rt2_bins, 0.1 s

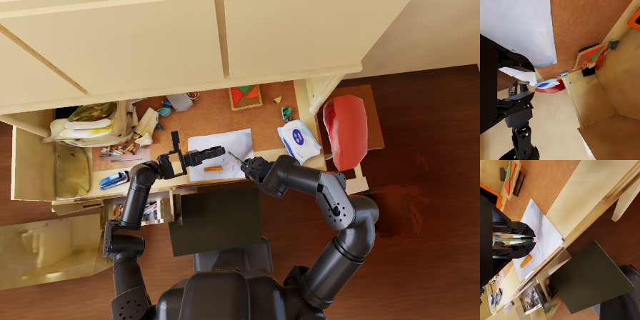R 456 -131 67, 31 30 -90, -73 68 -2, 12. L 527 -40 110, 22 -95 -22, -34 -28 90, 49. Camera 279 -84 1187, 18 -2 -98, -13 -99 0

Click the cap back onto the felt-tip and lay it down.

0 127 125 127 127 131 129 255 128 131 131 128 128 128 119
